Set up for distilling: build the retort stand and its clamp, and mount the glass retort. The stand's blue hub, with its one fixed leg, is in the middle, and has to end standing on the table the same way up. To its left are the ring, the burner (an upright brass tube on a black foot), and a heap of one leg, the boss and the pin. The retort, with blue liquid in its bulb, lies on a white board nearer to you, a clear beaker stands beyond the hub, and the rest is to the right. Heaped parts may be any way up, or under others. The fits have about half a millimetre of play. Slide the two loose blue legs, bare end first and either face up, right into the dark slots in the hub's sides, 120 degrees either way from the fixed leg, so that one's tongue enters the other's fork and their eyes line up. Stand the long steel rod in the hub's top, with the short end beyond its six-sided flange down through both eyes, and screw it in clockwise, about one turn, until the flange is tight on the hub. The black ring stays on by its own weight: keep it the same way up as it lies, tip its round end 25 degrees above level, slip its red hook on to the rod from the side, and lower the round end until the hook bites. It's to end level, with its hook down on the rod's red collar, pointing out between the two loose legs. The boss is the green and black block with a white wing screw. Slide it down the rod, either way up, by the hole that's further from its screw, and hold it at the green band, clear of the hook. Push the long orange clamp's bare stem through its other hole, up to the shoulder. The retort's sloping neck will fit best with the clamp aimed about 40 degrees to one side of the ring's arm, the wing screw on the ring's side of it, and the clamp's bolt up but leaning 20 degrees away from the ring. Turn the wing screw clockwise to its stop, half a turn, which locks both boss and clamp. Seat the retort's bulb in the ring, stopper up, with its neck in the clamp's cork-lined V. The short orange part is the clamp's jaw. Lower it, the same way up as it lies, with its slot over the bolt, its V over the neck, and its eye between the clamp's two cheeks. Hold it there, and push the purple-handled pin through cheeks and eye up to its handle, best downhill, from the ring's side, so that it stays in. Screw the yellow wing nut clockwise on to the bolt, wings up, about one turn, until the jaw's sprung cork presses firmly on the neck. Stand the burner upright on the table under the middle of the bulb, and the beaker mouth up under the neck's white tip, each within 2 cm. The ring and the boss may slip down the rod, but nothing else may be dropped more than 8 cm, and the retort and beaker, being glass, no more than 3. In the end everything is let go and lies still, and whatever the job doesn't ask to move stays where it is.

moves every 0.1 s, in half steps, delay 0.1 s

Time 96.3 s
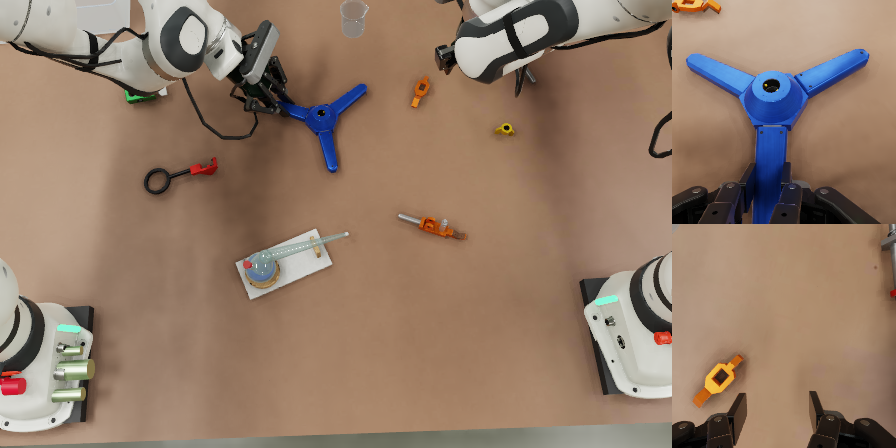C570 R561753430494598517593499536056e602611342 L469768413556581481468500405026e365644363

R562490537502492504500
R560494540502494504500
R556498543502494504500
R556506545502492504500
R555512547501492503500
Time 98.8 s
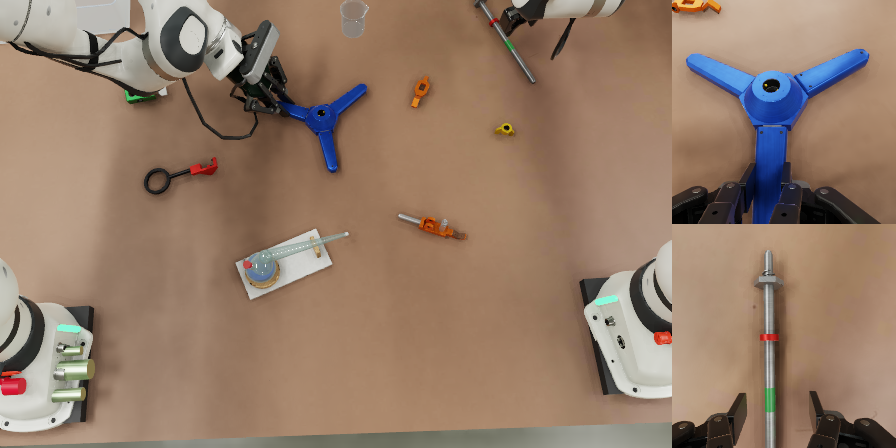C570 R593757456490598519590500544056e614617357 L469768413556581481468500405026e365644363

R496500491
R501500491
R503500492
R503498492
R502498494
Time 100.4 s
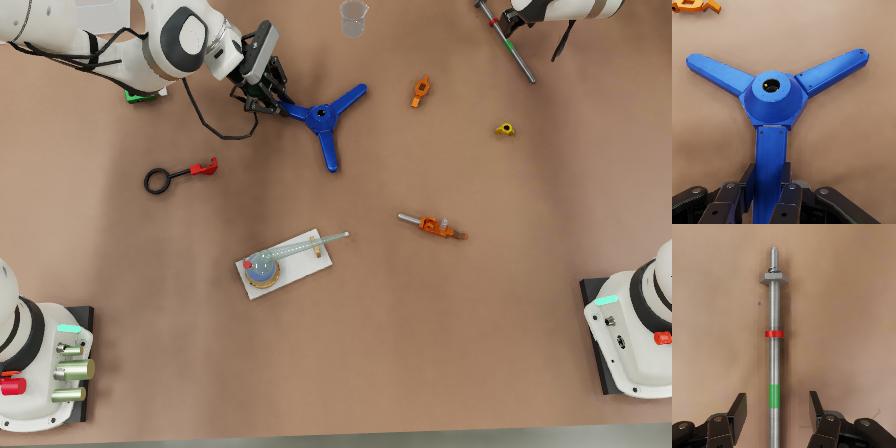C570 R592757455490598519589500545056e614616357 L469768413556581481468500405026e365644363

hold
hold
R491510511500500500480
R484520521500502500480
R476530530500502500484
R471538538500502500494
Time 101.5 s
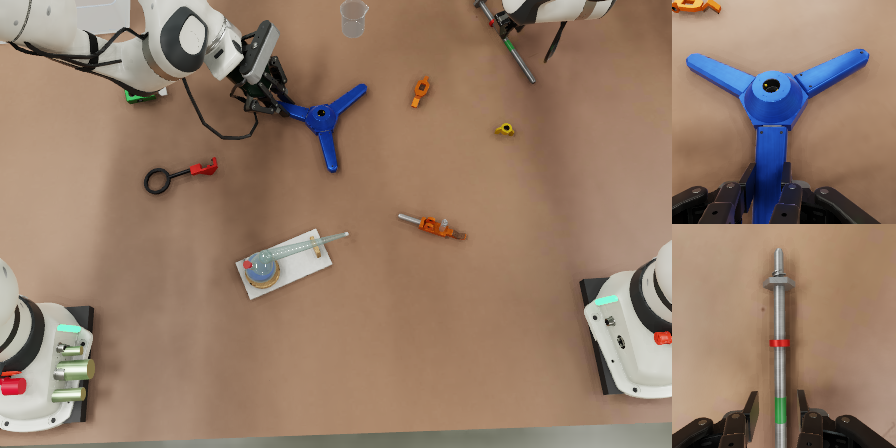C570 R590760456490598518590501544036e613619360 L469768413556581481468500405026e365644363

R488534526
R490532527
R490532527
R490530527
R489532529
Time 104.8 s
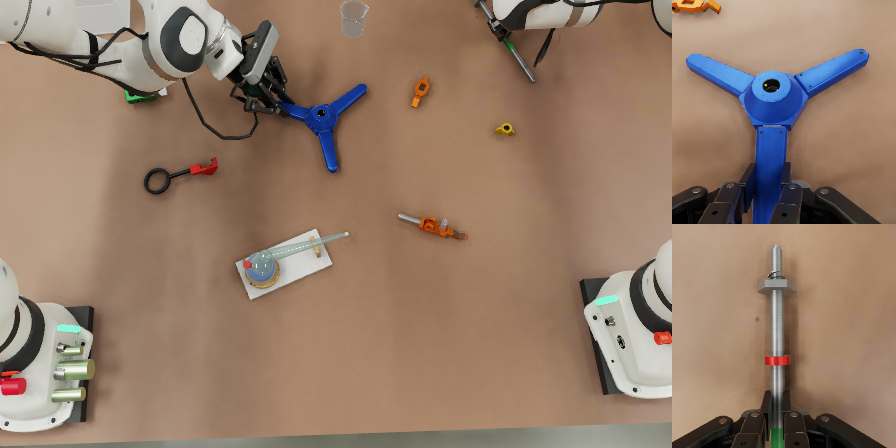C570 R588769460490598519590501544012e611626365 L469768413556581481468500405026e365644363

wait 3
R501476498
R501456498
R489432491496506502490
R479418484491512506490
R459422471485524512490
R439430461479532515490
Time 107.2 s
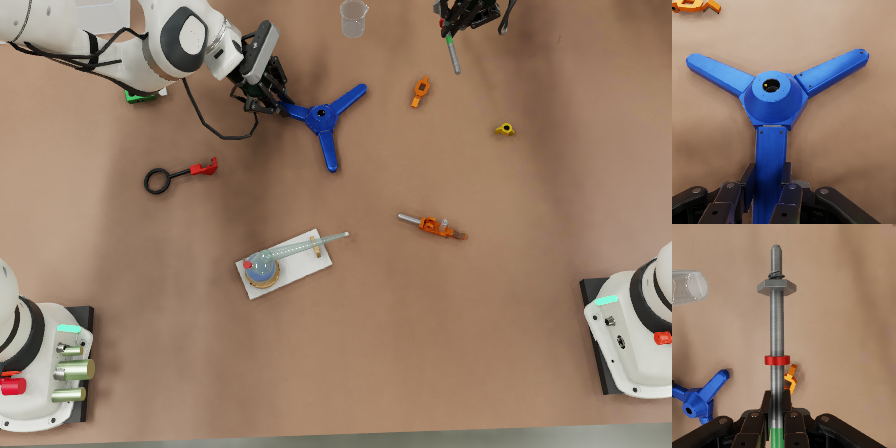C570 R551741439462591485592537491012e611616355 L469768413556581481468500405026e365644363

R449492479472526506490
R444492481470526507490
R436492478464528508490
R448498486470526507490
R441500484467526507490
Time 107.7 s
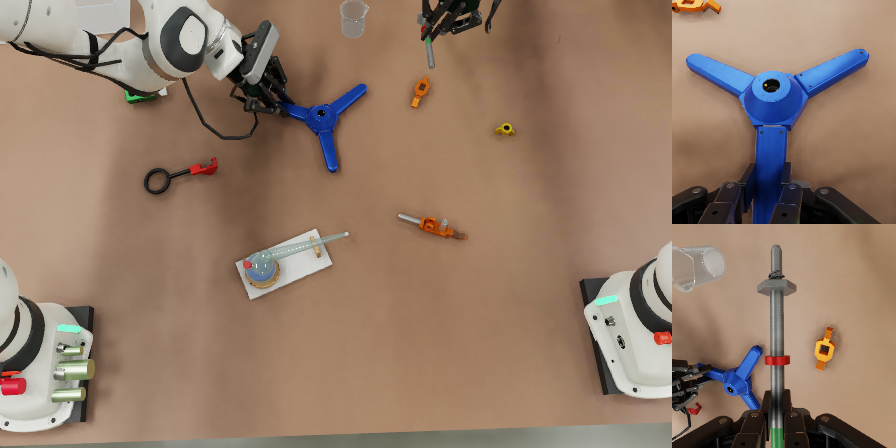C570 R539735431452584474587541471012e610616355 L469768413556581481468500405026e365644363

R436498481461528509490
R449502487468524506490
R443500485465524506490
R436498481460524508490
R448502486465520506490
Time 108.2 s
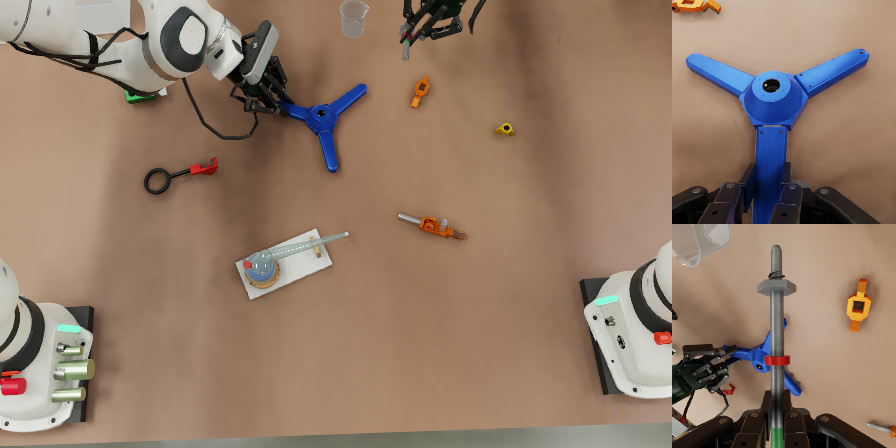C570 R529731426443575467580541456012e610618357 L469768413556581481468500405026e365644363

R441502484462520507490
R435500480458522506490
R448504486463520505490
R441502484459520505490
R435498480455520507490
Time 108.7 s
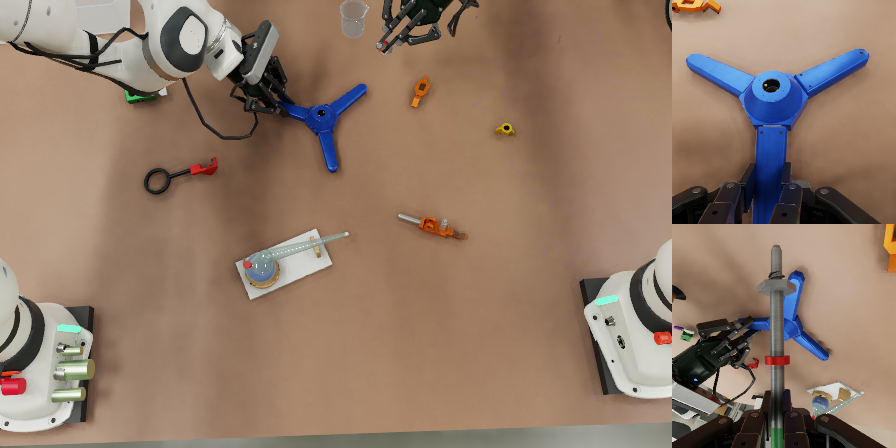C570 R516726419433562458571536440012e609620359 L469768413556581481468500405026e365644363

R448502486462516504490
R442502482459516505490
R436498478454516506490
R448502486459514505490
R441504481460512503490
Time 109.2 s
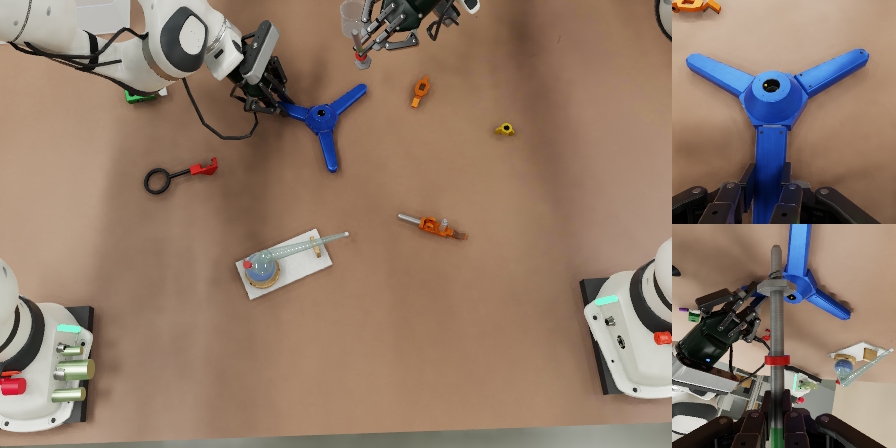C570 R506722414427548452565528429012e608623362 L469768413556581481468500405026e365644363

R436504481460512503490
R430500477459512505490
R449508484468510501490
R455514485466508502490
R461518490463508502490
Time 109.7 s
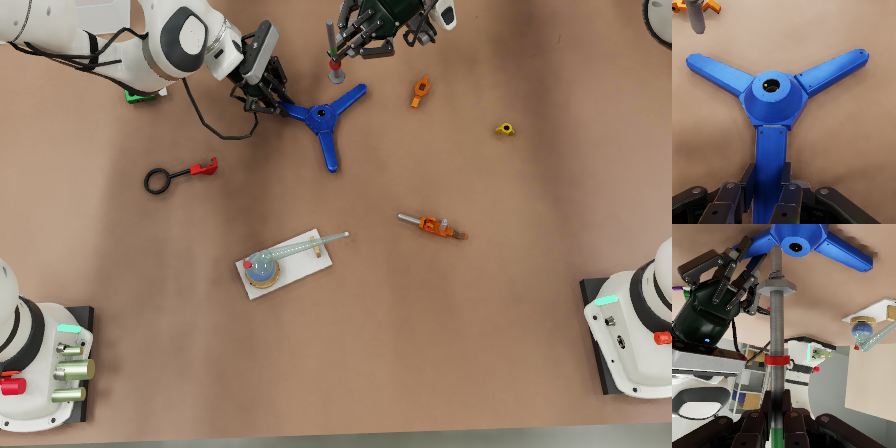C570 R494718408421534448559519422012e606627364 L469768413556581481468500405026e365644363

R460518491460508503490
R467524496466506502490
R477532499469504500490
R483538504475504498490
R488540504476504497490
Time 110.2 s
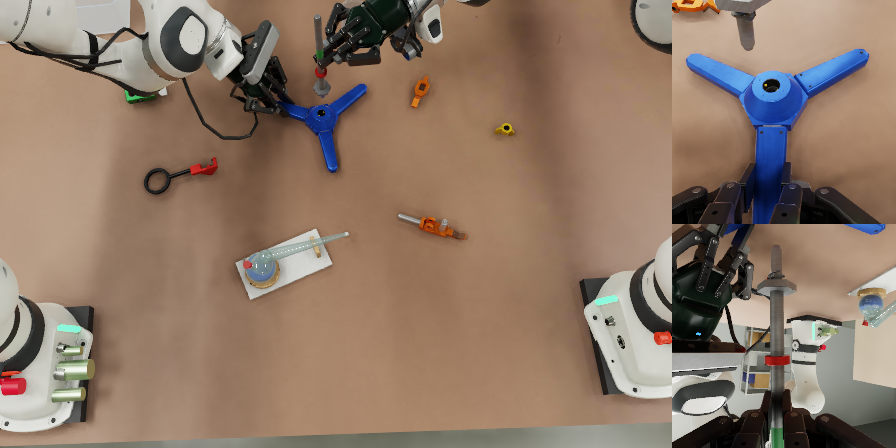C570 R488717405419522446557510418012e605631367 L469768413556581481468500405026e365644363

R490540505479504496490
R492540505482502495490
R494542506484502495490
R495542504484502495490
R497538505487502494490
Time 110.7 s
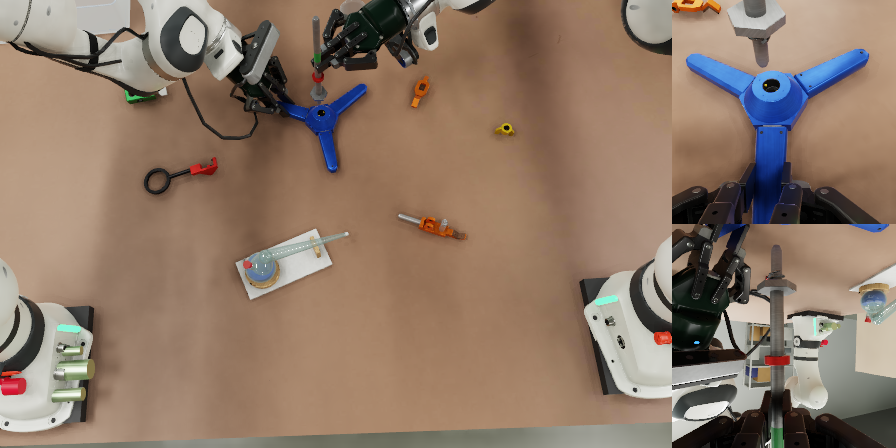C570 R487720405418518446556507418012e604635369 L469768413556581481468500405026e365644363

R498534503487502494490
R498530503487502494490
R498528503487502494490
R498526503487502494490
R498526503489502495490
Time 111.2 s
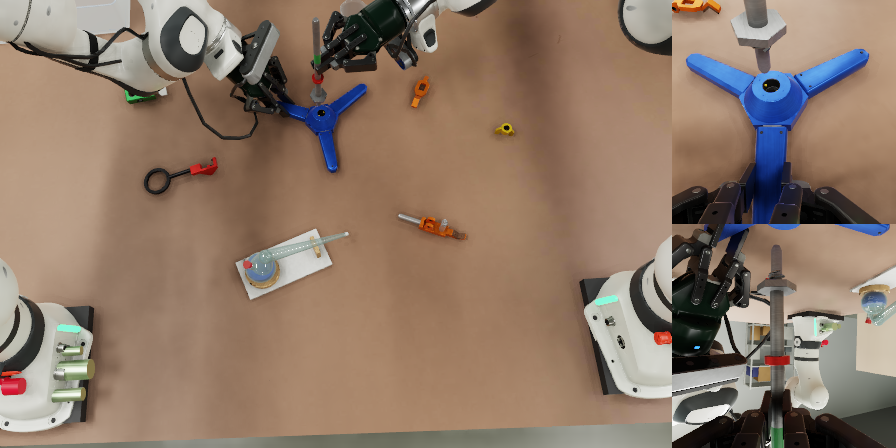C570 R487721405418518446556506417012e604636370 L469768413556581481468500405026e365644363

R498524503490502494490
R499518502493500496490
R499510502
hold
hold
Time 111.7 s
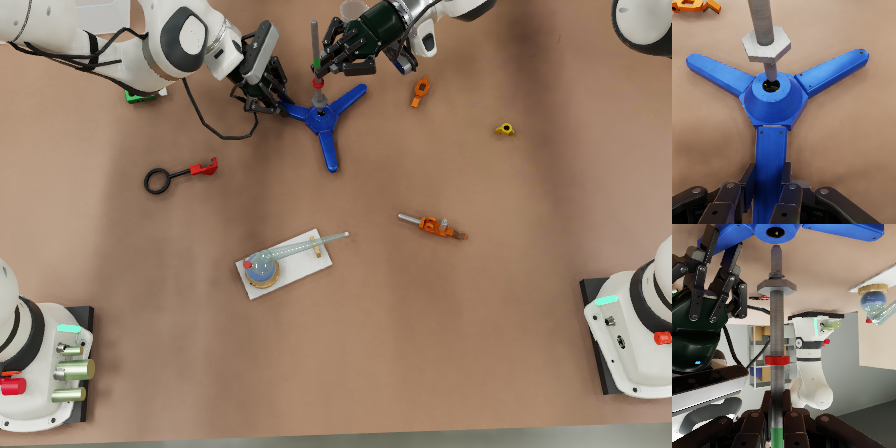C570 R486724405418516446555501417012e603639372 L469768413556581481468500405026e365644363

R500496496
R500498496
R503500495
R503502495
R503502495
R503502495
R503502495
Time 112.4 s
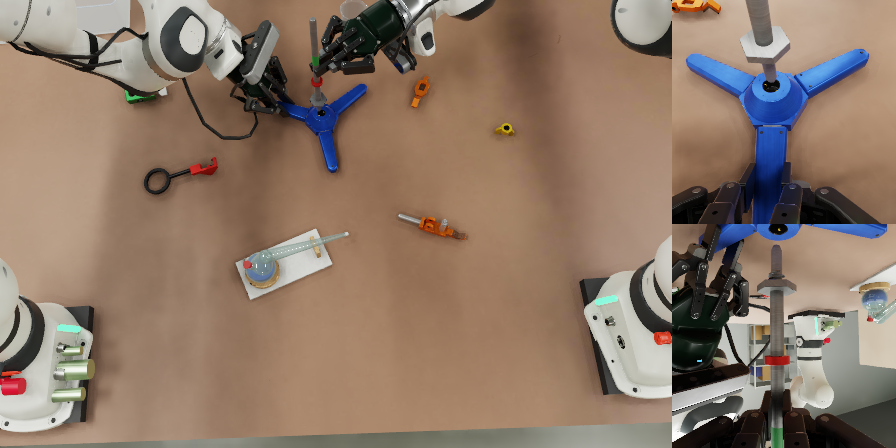C570 R486724406418516446555501417012e603639372 L469768413556581481468500405026e365644363

R503502495
R502500497
hold
hold
hold
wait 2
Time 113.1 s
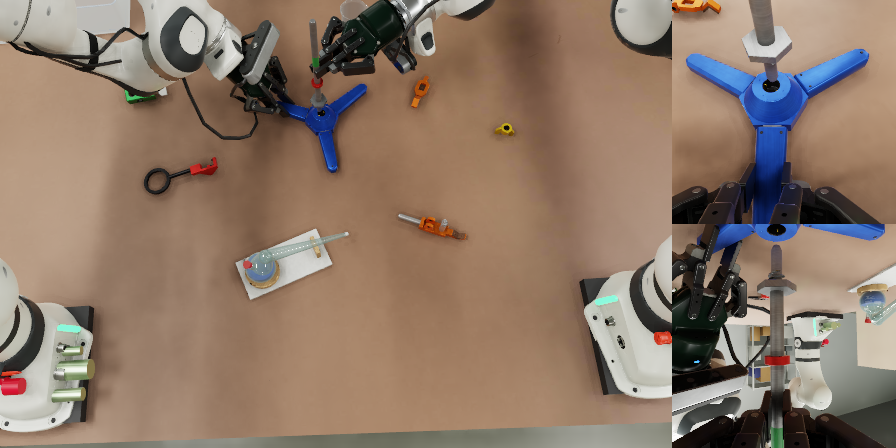C570 R486724405418517445556501417012e603639372 L469768413556581481468500405026e365644363

hold
R503502499
R503502499
R503504499
R501506498
R501508498
R501508498
R500510500
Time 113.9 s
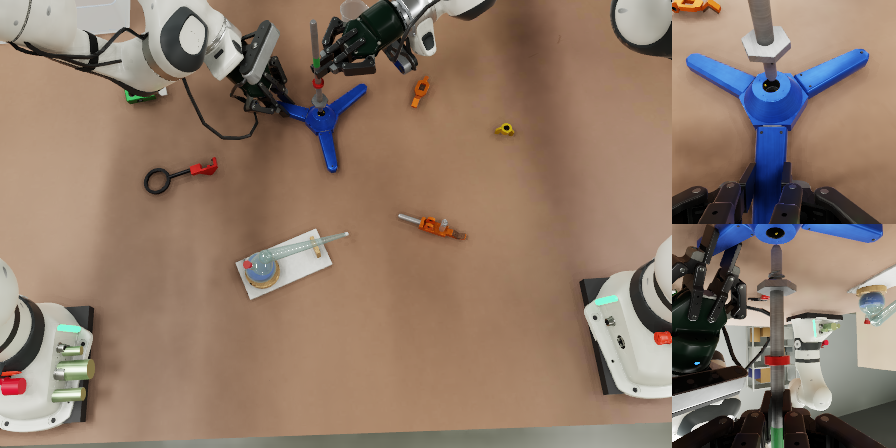C570 R486724405418517445556501417012e603639371 L469768413556581481468500405026e365644363

R499510502
R499512502
R497512501
R496514502
R496516502
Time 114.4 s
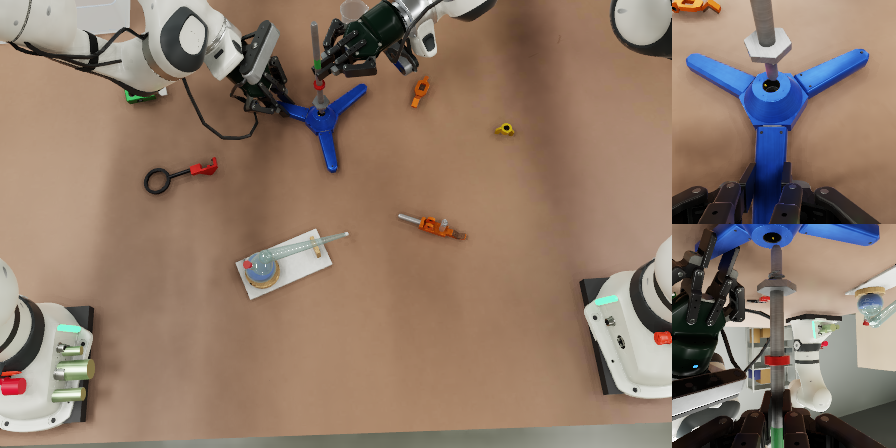C570 R487725405418518445556500417012e603639371 L469768413556581481468500405026e365644363

R495516504
R495518504
R494518506
R494520506
R494522506
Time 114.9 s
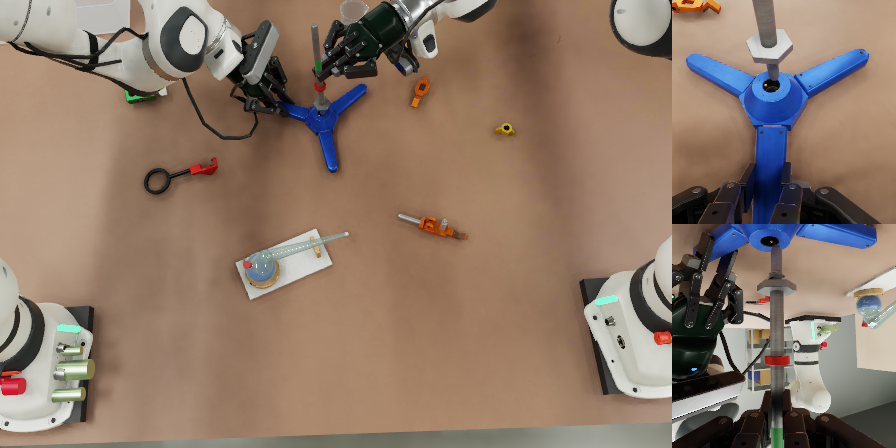C570 R487726404419518445556500417012e603639371 L469768413556581481468500405026e365644363

R494522506
R493526507
R493530507
R490532508
R490536508
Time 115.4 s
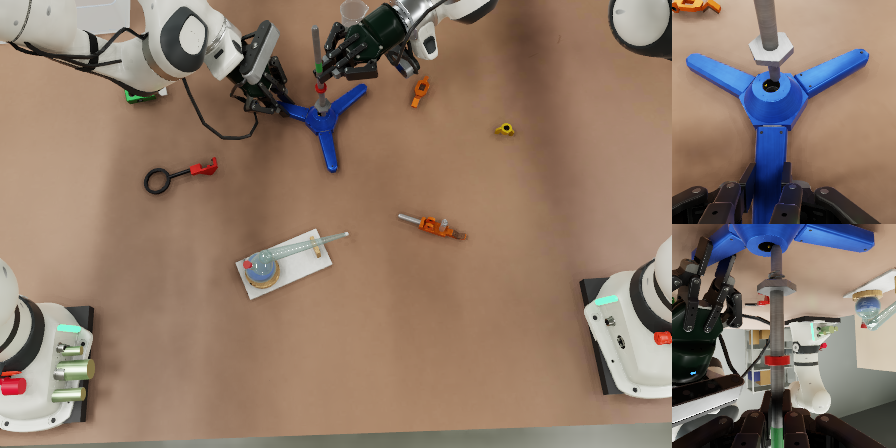C570 R488727404419518445556499417012e603639372 L469768413556581481468500405026e365644363

R490542508
R490546508
R490552508
R490556508
R490562508
R490568508
R490568508
R490568508
R490568508
R490568508
